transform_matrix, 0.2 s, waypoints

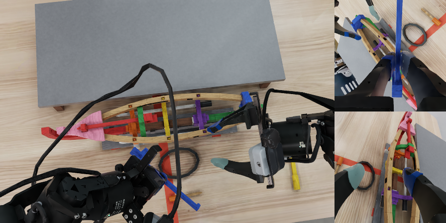R 238 -81 158, 8 92 -38, 88 11 46, 53. L 189 18 201, 17 -59 -79, -53 62 -58, 5. Camera 130 14 824, 26 -3 -97, -12 -99 0
right matrix: -0.468 0.880 0.080 0.238 0.368 0.112 0.923 -0.081 0.803 0.461 -0.376 0.158; gripper: 0.053
left matrix: -0.832 -0.528 0.171 0.189 -0.515 0.618 -0.595 0.018 0.208 -0.583 -0.785 0.201; gripper: 0.005

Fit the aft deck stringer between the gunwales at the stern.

right matrix: -0.391 0.912 0.121 0.236 0.393 0.047 0.919 -0.090 0.832 0.407 -0.376 0.152
left matrix: -0.785 -0.599 0.157 0.197 -0.572 0.602 -0.557 0.006 0.239 -0.527 -0.816 0.200; gripper: 0.000
